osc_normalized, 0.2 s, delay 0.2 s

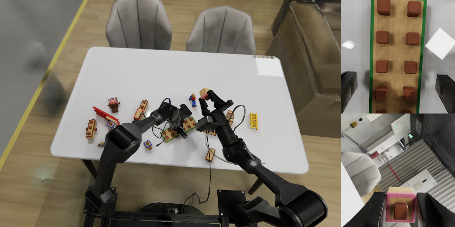R 350 -90 327, 87 46 17, 14 -57 81, 30. L 363 2 27, 14 -22 -97, -84 -55 1, 87. Camera -101 13 960, 51 4 -86, 7 -100 0

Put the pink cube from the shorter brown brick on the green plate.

[0.000, 0.000, 0.000, 0.000, 0.000, 0.000, 1.00, 0.001, -0.001, -0.005, 0.003, 0.005, 0.007, 0.02]
